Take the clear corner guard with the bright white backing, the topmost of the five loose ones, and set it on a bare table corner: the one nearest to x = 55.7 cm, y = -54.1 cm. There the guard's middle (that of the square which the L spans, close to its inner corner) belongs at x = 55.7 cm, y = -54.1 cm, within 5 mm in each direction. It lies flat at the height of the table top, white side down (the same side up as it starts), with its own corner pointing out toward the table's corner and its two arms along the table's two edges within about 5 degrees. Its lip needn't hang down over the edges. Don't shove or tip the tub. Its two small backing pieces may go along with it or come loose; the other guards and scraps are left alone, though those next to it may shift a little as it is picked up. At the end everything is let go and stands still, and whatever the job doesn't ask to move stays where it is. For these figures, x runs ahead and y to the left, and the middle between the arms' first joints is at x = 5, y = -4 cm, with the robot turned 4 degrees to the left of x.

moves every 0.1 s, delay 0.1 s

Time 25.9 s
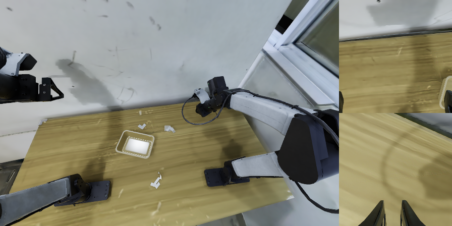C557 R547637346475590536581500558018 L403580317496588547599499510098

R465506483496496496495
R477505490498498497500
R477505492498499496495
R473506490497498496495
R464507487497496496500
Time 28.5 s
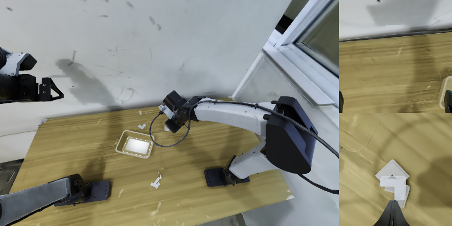C557 R509643324476595519568502574000 L403580317496588547599499510098

R494500507503502499500
R496500505
R498500503
R499500502
hold
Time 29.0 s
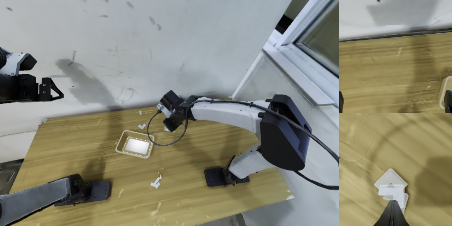C557 R507643326477595522569500572000 L403580317496588547599499510098

hold
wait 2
R493508504
R488515508
R487519508
R493513504
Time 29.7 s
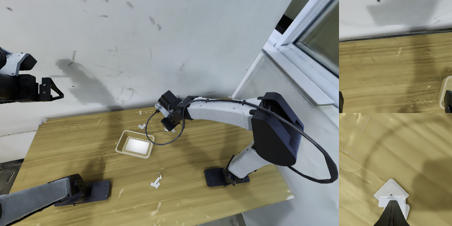C557 R505645328476594523569499572000 L403580317496588547599499510098

R495510503
R496509503
R496511502
R498512501
R499511500
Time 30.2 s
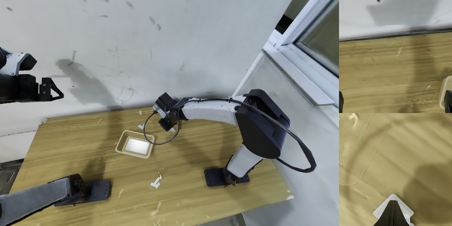C557 R501651330477594523569500572000 L403580317496588547599499510098

R501510500
R502510499
R503511498
R505511496
R506509495
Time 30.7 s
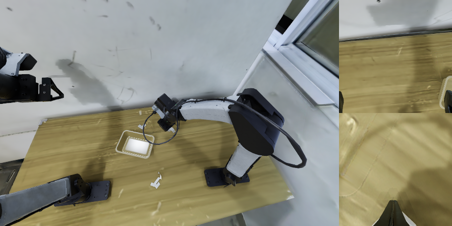C557 R500653331475594524569500572000 L403580317496588547599499510098

R507508494
R507508494
R507508494
R507508494
R507508494
R506506496
R503503498
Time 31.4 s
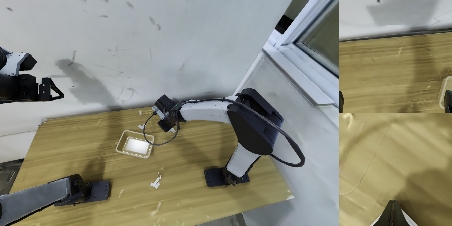C557 R501654331476594523569500572000 L403580317496588547599499510098

R502502499
R502502499
R502502499
R502502499
R502502499
R502501499
R502501499
R501501499
R501501499
R501501499
R499502500
R496503501
R492502502
R487502503
R483501505
R479501506
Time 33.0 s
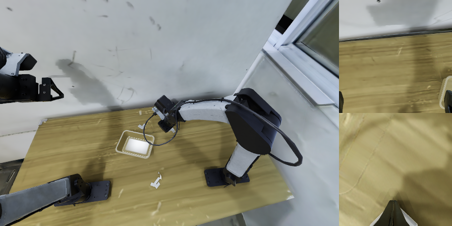C557 R501655330479595523569498572000 L403580317496588547599499510098

R478500506
R477500507500499504500
R479499506500499504500
R482498504500499504500
R486487501500499504500
